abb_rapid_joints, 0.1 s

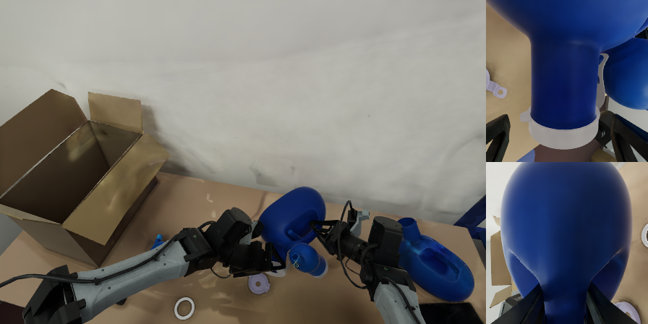R joints -14 63 37 -7 -52 51, 320 -254 214, 69 64 -34, -10 -38 -92, 30. L joints -53 102 80 -25 27 -55, 223 -117 184, -1 -75 -66, -14 -65 74, 87. Camera -42 -52 864, 69 0 -73, 0 -100 0
T_ROB_R: MoveAbsJ [-14.1,63.4,37.1,-7.1,-51.9,50.5], vmax, fine, tool0;
T_ROB_R: g_MoveTo 30.3;
T_ROB_L: MoveAbsJ [-53.1,102.3,79.6,-25.4,27.1,-55.4], vmax, fine, tool0;
T_ROB_L: g_MoveTo 87.2;

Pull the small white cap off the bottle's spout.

T_ROB_R: g_MoveTo 0.0;
T_ROB_L: MoveAbsJ [-54.1,104.6,80.3,-22.8,26.3,-56.2], vmax, fine, tool0;
T_ROB_L: g_MoveTo 71.3;
